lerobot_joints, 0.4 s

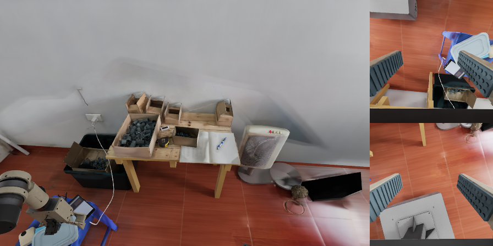R joints 98 -113 28 87 -41 -97 -109, 319 -181 137, 45 -13 -88, -28 -96 0, 76. L joints -124 -52 154 -123 -36 95 108, 389 404 164, 0 0 -100, -5 100 0, 76. Base. Head 0 42. Camera 169 -1 854, 75 1 -66, 1 -100 0
{"right_j1.pos": 98.4, "right_j2.pos": -113.0, "right_j3.pos": 27.7, "right_j4.pos": 86.5, "right_j5.pos": -41.2, "right_j6.pos": -97.3, "right_j7.pos": -108.9, "right_grip.pos": 100, "left_j1.pos": -123.6, "left_j2.pos": -52.2, "left_j3.pos": 154.4, "left_j4.pos": -122.6, "left_j5.pos": -36.0, "left_j6.pos": 95.4, "left_j7.pos": 107.8, "left_grip.pos": 100, "forward.pos": 0.0, "left.pos": 0.0, "turn_left.pos": 0.0, "pan.pos": 0.0, "tilt.pos": 41.5}

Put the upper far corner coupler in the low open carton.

{"right_j1.pos": 98.4, "right_j2.pos": -113.0, "right_j3.pos": 27.7, "right_j4.pos": 86.5, "right_j5.pos": -41.2, "right_j6.pos": -97.3, "right_j7.pos": -108.9, "right_grip.pos": 100, "left_j1.pos": -123.6, "left_j2.pos": -52.2, "left_j3.pos": 154.4, "left_j4.pos": -122.6, "left_j5.pos": -36.0, "left_j6.pos": 95.4, "left_j7.pos": 107.8, "left_grip.pos": 100, "forward.pos": 19.3, "left.pos": 1.8, "turn_left.pos": -0.4, "pan.pos": 0.0, "tilt.pos": 41.5}
